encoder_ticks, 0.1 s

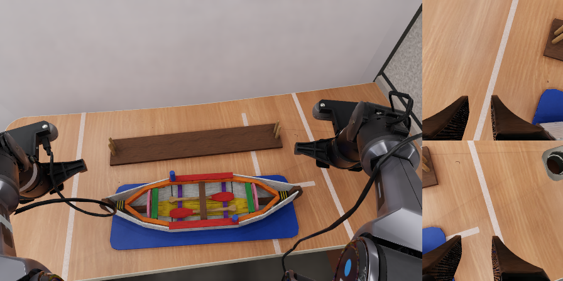R joints -28 75 -46 1 46 -10, 244 -279 119, 30 -15 -94, -29 -95 6, 31. L joints 29 77 -48 1 47 10, 254 291 122, 30 16 -94, 31 -95 -6, 23. Camera -31 6 646, 56 -7 -83, -12 -99 0
1732,2903,1529,2054,2568,1930,31,2379,2923,1503,2061,2577,2158,23

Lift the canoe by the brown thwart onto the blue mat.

1731,2902,1526,2056,2566,1930,32,2379,2923,1503,2061,2577,2158,23
